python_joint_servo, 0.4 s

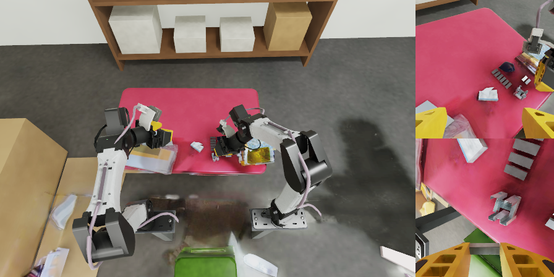R joints 24 96 58 -42 -33 8, 253 -39 74, -8 56 -82, 31 -77 -56, 24. L joints 8 61 50 -37 47 25, 283 170 222, 55 -65 -52, -65 -72 22, 60. Camera -151 13 910, 49 0 -87, -2 -100 -1
right.servo_j([0.416, 1.680, 1.020, -0.736, -0.570, 0.133])
right.gripper.move(0.024)
left.servo_j([0.142, 1.069, 0.864, -0.653, 0.820, 0.440])
left.gripper.move(0.060)

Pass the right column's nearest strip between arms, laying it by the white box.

right.servo_j([0.294, 1.662, 0.946, -0.572, -0.983, 0.195])
right.gripper.move(0.012)
left.servo_j([0.037, 1.177, 0.655, -0.206, 1.104, 0.452])
left.gripper.move(0.047)
